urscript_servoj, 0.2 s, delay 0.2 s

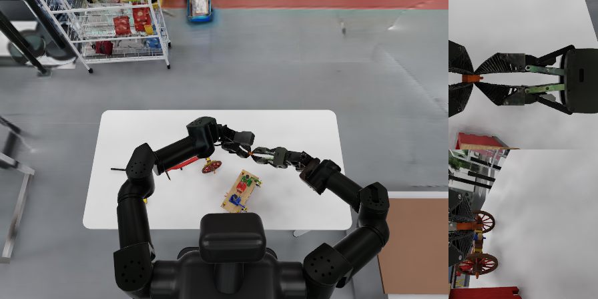R joints -65 -54 98 -81 131 14 -29, 508 -109 97, 29 82 -50, -96 25 -15, 10. L joints -79 18 -95 -72 31 22 -48, 512 -87 109, -2 -54 -84, -96 25 -14, 9. Camera 29 1 1346, 37 1 -93, 1 -100 -1
servoj([-1.1353, -0.9368, 1.7072, -1.4115, 2.2899, 0.2498, -0.5055]) # right
rq_move(229) # right
servoj([-1.3868, 0.3079, -1.6584, -1.2531, 0.5386, 0.3812, -0.8332]) # left
rq_move(230) # left

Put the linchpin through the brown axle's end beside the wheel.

rq_move(196) # right
servoj([-1.3868, 0.3083, -1.6584, -1.2523, 0.5377, 0.3787, -0.8343]) # left
rq_move(255) # left
